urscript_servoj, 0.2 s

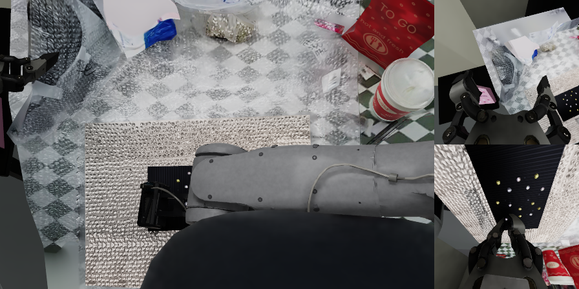R joints -7 -86 -25 -91 -15 5 67, 262 41 46, -2 0 -100, 100 0 -2, 5. L joints 83 -84 -118 -117 61 -34 -69, 458 355 235, 80 -20 -57, -26 -97 -2, 121. Camera 169 37 1024, 20 2 -98, 10 -100 0
servoj([-0.1171, -1.5016, -0.4428, -1.5956, -0.2573, 0.0910, 1.1740]) # right
rq_move(245) # right
servoj([1.4515, -1.4594, -2.0524, -2.0475, 1.0634, -0.5940, -1.1996]) # left
rq_move(0) # left

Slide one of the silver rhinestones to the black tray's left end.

servoj([-0.1163, -1.5015, -0.4397, -1.5949, -0.2551, 0.0905, 1.1758]) # right
rq_move(248) # right
